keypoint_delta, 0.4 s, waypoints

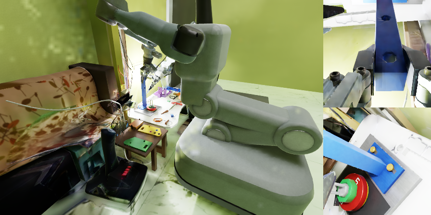R -117 465 1168, -51 57 -64, -29 59 76, 101. L -135 349 1081, -25 96 15, -53 0 -85, 24. Camera 567, 0 46 89, 100 1 0

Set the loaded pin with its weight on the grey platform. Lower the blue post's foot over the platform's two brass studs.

R497508494491526531521482469 L500500500493501489505500511
